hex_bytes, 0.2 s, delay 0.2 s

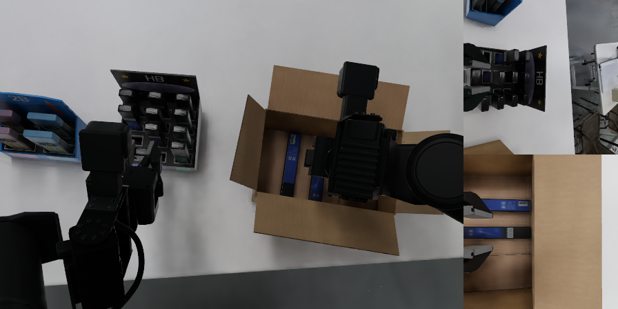R 157 711 159, 3 98 19, 99 0 -16, 35. L -125 626 154, 5 71 71, 100 0 -7, 22. Camera 803, 0 97 24, 100 0 0

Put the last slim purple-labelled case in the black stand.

7E77FE840800800800AD7829809832800800800E7A
